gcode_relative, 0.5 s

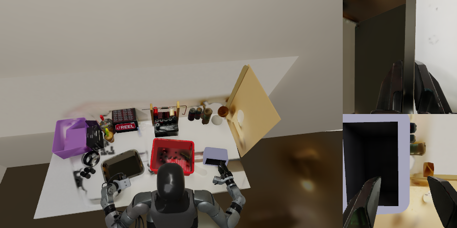R 217 -308 116, 95 26 -19, 20 -3 98, 53. L 165 283 37, 55 -40 -73, -84 -27 -48, 9. Camera -113 28 1227, 54 -3 -84, -3 -100 2

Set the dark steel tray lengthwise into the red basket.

T2 G91 G1 X-0.9 Y0.5 Z37.4 A2.2 B-6.9 C-0.3 S0.0
